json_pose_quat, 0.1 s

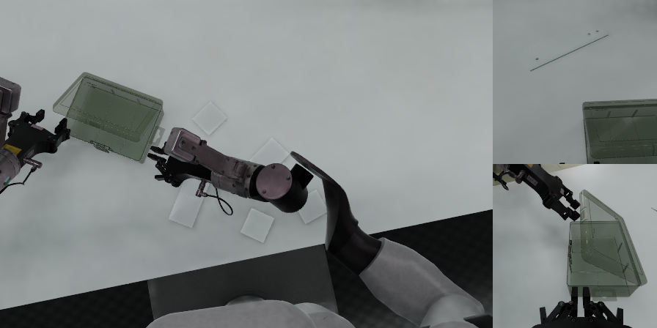R 370 84 79, 48 76 -44, 84 -54 -3, 6. L 467 259 77, 59 -39 -71, -55 -83 0, 38. Camera 144 -29 1109, 17 -4 -99, -21 -98 0
{"right": {"position": [0.370, 0.084, 0.079], "rotation": [0.265, -0.748, -0.398, -0.460], "gripper": 0.006}, "left": {"position": [0.467, 0.259, 0.077], "rotation": [0.109, 0.886, -0.267, 0.363], "gripper": 0.038}}

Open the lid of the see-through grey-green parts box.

{"right": {"position": [0.372, 0.090, 0.076], "rotation": [0.255, -0.748, -0.403, -0.462], "gripper": 0.007}, "left": {"position": [0.462, 0.243, 0.070], "rotation": [0.110, 0.885, -0.263, 0.367], "gripper": 0.037}}
